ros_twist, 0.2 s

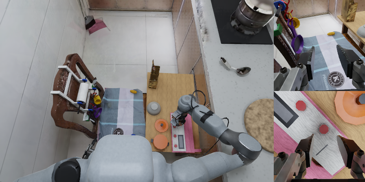R 336 -306 187, -13 0 -99, 69 72 -9, 39. L 181 195 329, 91 -19 -37, -20 -98 0, 34. Camera 28 -34 1420, 41 2 -91, 5 -100 1

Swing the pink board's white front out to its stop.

right_twist: {linear: {x: 0.004, y: 0.004, z: 0.002}, angular: {x: 0.00, y: 0.00, z: 0.00}}
right_gripper: {position: 0.040}
left_twist: {linear: {x: 0.000, y: 0.000, z: 0.000}, angular: {x: 0.00, y: 0.00, z: 0.00}}
left_gripper: {position: 0.034}
